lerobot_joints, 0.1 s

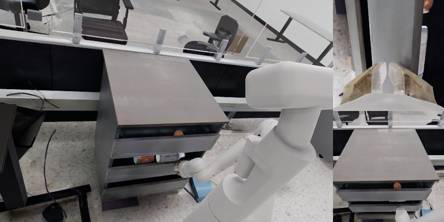R joints -25 50 66 133 -113 58 29, 410 -99 -400, 57 4 -82, 82 -1 57, 4. Camera -208 510 700, 65 -41 -64, -29 -91 29
{"j1.pos": -24.5, "j2.pos": 50.3, "j3.pos": 66.2, "j4.pos": 132.9, "j5.pos": -112.8, "j6.pos": 58.1, "j7.pos": 28.7, "grip.pos": 2}

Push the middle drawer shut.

{"j1.pos": -25.6, "j2.pos": 48.4, "j3.pos": 68.1, "j4.pos": 134.8, "j5.pos": -111.3, "j6.pos": 58.1, "j7.pos": 29.2, "grip.pos": 10}
